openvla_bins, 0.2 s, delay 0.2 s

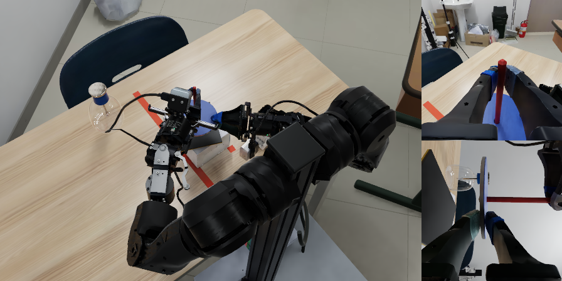R 7 -51 1188, -99 -9 6, -1 -52 -85, 4. L -36 -117 1106, 32 -78 54, 95 28 -17, 6. Camera 1150, 0 -52 -86

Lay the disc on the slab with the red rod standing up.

128 128 128 128 128 128 0 128 128 128 128 128 128 0
